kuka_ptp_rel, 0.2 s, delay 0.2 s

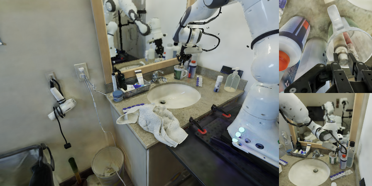R joints -1 35 -24 -105 29 150 -25, 646 -290 127, 23 -9 -97, 34 94 0, 22. Camera -103 602 523, 73 -45 -52, -54 -84 -3

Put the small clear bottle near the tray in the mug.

PTP_REL {A1 -0.08, A2 0.13, A3 0.01, A4 0.20, A5 0.00, A6 -0.12, A7 -0.01}
GRIP(3.8)
